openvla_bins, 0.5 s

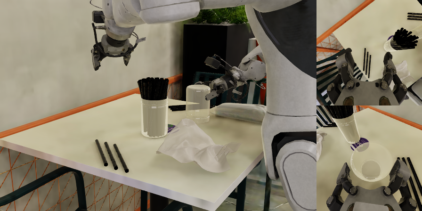R 157 -39 1467, -90 42 -14, -27 -26 93, 120. L -145 -129 1139, -26 49 83, 94 -8 34, 85. Camera 447, 0 -96 -26

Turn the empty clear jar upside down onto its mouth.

179 80 130 128 128 128 255 128 128 128 128 128 128 181
